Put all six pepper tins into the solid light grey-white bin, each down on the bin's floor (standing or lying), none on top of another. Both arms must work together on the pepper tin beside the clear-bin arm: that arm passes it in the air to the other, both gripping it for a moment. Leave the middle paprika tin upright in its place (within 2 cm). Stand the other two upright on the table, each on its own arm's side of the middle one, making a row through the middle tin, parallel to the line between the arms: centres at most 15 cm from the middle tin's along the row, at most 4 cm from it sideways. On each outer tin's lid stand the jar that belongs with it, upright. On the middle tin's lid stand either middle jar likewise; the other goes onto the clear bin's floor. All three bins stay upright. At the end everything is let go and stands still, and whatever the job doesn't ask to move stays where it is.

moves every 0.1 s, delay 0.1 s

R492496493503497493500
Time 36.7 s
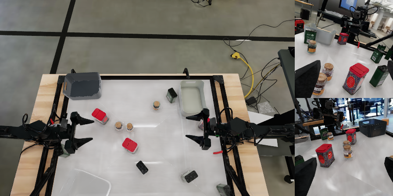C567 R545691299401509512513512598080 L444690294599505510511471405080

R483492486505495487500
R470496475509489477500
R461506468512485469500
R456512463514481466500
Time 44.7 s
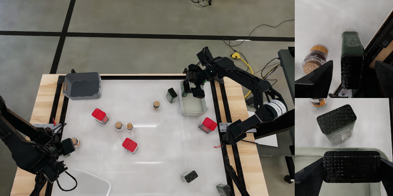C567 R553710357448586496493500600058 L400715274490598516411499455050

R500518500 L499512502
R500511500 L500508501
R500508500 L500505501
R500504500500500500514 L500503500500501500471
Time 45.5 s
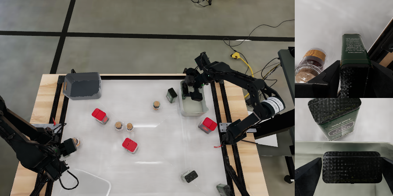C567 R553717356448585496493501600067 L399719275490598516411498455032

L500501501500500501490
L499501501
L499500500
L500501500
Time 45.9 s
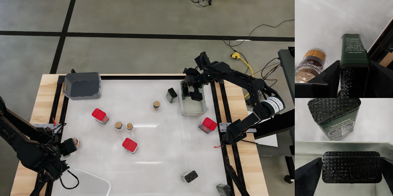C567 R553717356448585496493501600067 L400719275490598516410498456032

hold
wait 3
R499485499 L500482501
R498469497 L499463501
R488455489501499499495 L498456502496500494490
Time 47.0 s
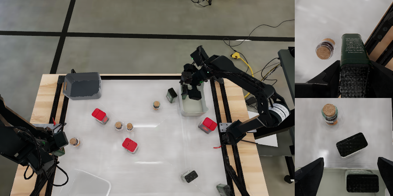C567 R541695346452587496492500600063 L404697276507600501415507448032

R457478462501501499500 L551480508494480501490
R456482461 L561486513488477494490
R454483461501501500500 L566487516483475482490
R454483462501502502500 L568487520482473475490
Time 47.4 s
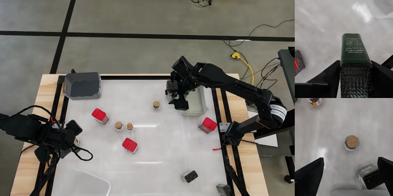C567 R525688332453588497492499600063 L423692280515598491432504427032

R454483461501502503500 L568486522483474474490
R455483462500502504500 L567486524485475473490
R454483461499501504500 L567486526487475473490
R455483462498501505500 L565486527489476472490
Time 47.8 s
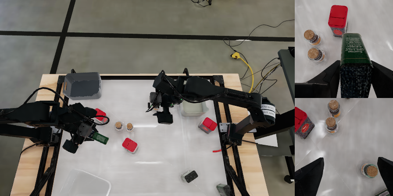C567 R507681316450586500495497600063 L451687288555582483465504406032

R456483462498502505500 L563486529490477471490
R465486470498502505500 L550488525494482476490
R474489478498501504500 L538490521496485482490
R487495490 L520494511499492490490
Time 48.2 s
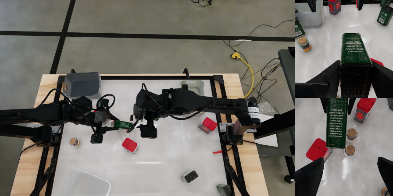C567 R491676303444583499497499600063 L474683299583556496495500400032

R495498497 L506499503500498497490
hold
hold
hold
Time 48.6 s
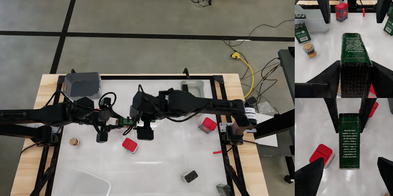C567 R489675301443582499497500600063 L477683300585552499500500400032

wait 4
R494508500
R487517500
R484522499
R484521500
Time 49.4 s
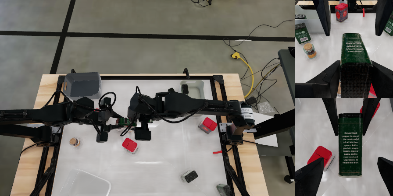C567 R486679301443582499497500600063 L477683300585552499500500400032

R488515500
R492510500
R496505499500500501460
R499502500500500501460
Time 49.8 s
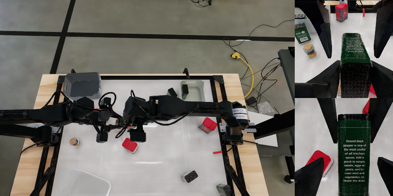C567 R482685301443582498497500600056 L477683300585552499500500400032

R500501500500500500472
R500500500500500500490
R500500499500500500490
R500500499500500500490
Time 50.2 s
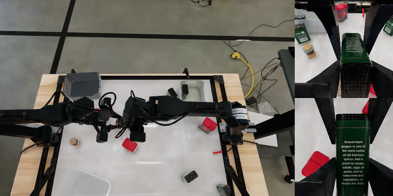C567 R481685301443582499497500600032 L477683300585552499499500400032

hold
L500500500500500500520
L500500500500500500520
L500500500500500500515
hold
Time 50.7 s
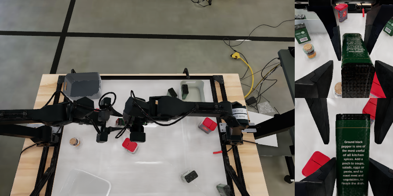C567 R481685301443582499497500600032 L477683300585552499499500400050

hold
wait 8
L489493500
L477487500
R519504508497510497490 L480498502499499509500
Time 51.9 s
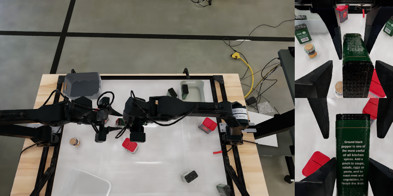C567 R481685301443582499497500600032 L474681301586552500500500400050

R538507515494519494490 L489511503499499518500
R556511522492528491490 L502528505498499529500
R565512525492532490490 L512539506498499535500
R569512526492535491490 L516544507499499539507
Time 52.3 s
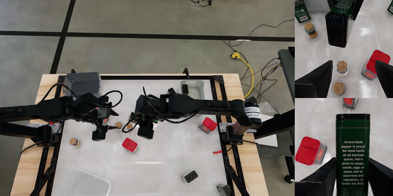C567 R498688307451587507526506596032 L471687302567574499501498400050

R569512527492535491490 L516544508500500539507
R569512527493535492490 L515546507500501538500
R569511526493535492490 L515548506500502537500
R569511526494536493490 L510540505501502526500
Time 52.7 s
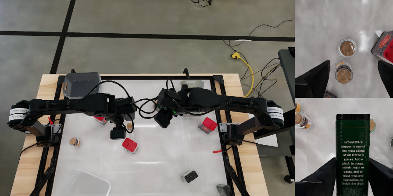C567 R526691318468593520569508572032 L477704305520598498502498400057

R569510526495536493490 L505532503501501516500
R569512525496535493490 L503517501500500507500
R569514525497535493490 L501506500
R552519519498526495490
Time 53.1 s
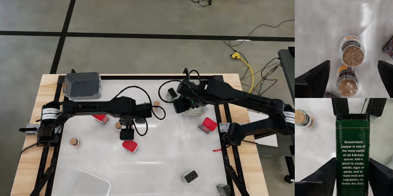C567 R553694329489596525596503529032 L478715306499600499501499400057

R535522513499518496490
R516515505499508498490
R505505502
hold
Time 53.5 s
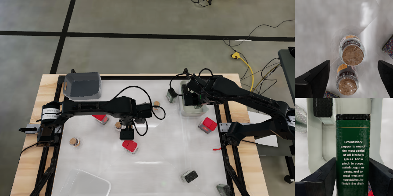C567 R566701334499597525600499507032 L478715306499600499501499400057

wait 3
R500513499 L500506500
R499526499501501500490 L501513500
R499534499 L501518500
R499535500 L500519500
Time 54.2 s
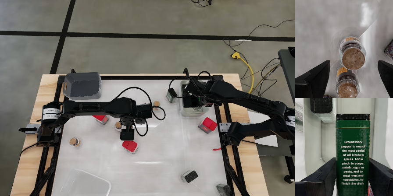C567 R566707333499597526600500507032 L479718306499600499501499400057

R499534500 L500518500
R500532500 L500518500
R500524500 L500515500
R500518500 L499513500
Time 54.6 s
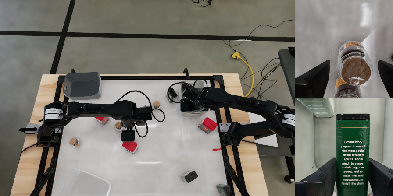C567 R566721333499597526600500506032 L479726306499600499501499400057

R500511500 L499508500
R501507499 L499506500
R501504499499500500514 L500504499500500500473
R500503500499500500510 L500502499500500500473
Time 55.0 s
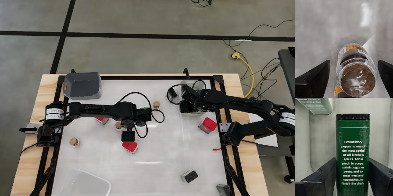C567 R566724333499597526600500506033 L479728306499600499501499400052

R500502500500500500507 L500501500500500500483
L499501500500500500489
L499501500500500500489
L499501500500500500489
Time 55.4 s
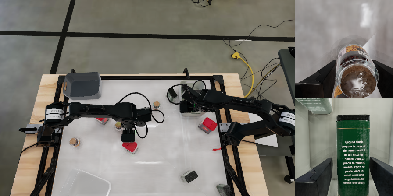C567 R566724333498597526600500506042 L479728306499600499501499400041

hold
hold
R501482499 L499488500
R500462499 L498475500
R493448487499496501507 L499458499
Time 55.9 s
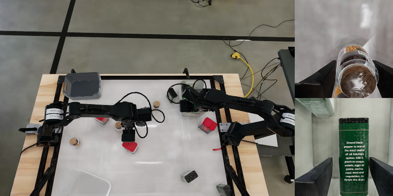C567 R565720333498597526600500506042 L479726306500600499501499400041

R488446473497492500507 L498449499500501500490
R479462455496487502505 L492448489500506500490
R477480442495483502500 L486453479500511500490
R479495433495482501500 L479467465500518500490
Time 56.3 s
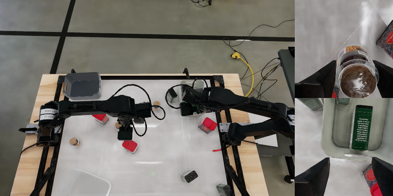C567 R558702317493598521597502523048 L476705302498600499494499400041

R482500433495483501500 L476477459500521499490
R489504431495483500500 L472489455500523500490
R493504431495483499500 L471494454500524500490
R499505430495483499500 L471499454501524500490
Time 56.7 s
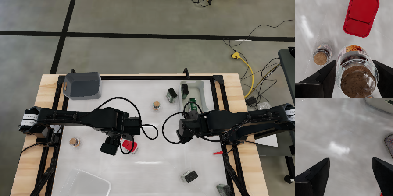C567 R553703293489599513590504543048 L467698287499600499467499405041

R503504431496484498500 L471501453501524500490
R509504431496484498500 L471501453500524500490
R512504431496485497500 L471501453500525500490
R518504433497485497500 L471501453500525500490
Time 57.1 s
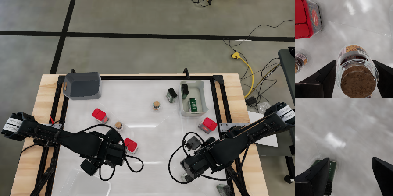C567 R557705262490599504576505565048 L454699266498600500434499425041

R522503433497485497500 L470500453500524500490
R528504435498484496500 L471501453500524500490
R531504438499485496500 L471501453500524500490
R537503441499485496500 L471504455500523500490
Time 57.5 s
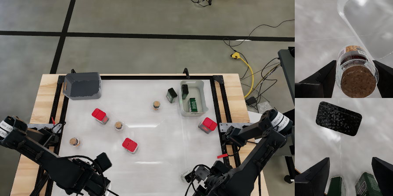C567 R567707236494600500561503579049 L443699248498600501413499451041

R540503444500485496500 L473507457500522500490
R535503457500487497500 L481512469500516500490
R529502469500490497500 L488515481500510500490
R514501485500496499500 L496510493500504500490
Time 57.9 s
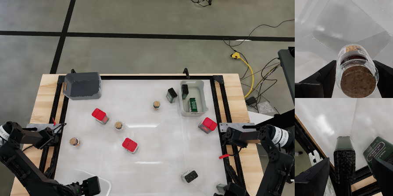C567 R580708219498600499547501588049 L435702236498600501404499472041

R505500495 L498503497
hold
hold
hold
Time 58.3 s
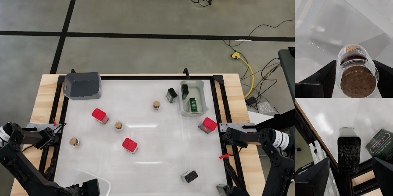C567 R583708217499600499545501589049 L435704234498600501404499474041

hold
R501505499 L500513500
R501510498 L501526500
R502514498 L500533500
R501514498500501499500 L501534500
R501512499 L500534500
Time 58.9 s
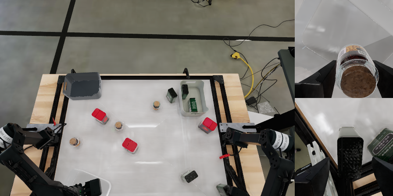C567 R583712216499600499545501589049 L435714235498600501404499474041

R500511499 L500532500
R500509499 L500524500
R500507499 L500518499
R500505500 L500511499
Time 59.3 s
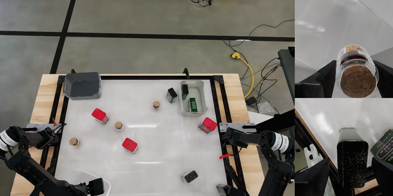C567 R583716216499600499546501589049 L435726235498600501404499474041

R500504500 L500507500
R500503500500500500472 L500504500500500500514
R500502500500500500472 L500503500500500500514
R501501500500500500483 L500501500500500500511
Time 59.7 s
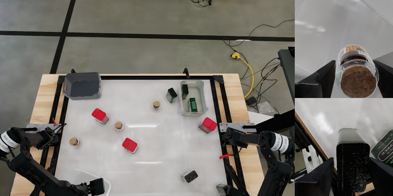C567 R583717216499600499546501589032 L435728234498600501403499474052

R500500500500500500490
R500500500500500500490
R500501500500500500490
R500482500 L499489501
R500463502 L499477500
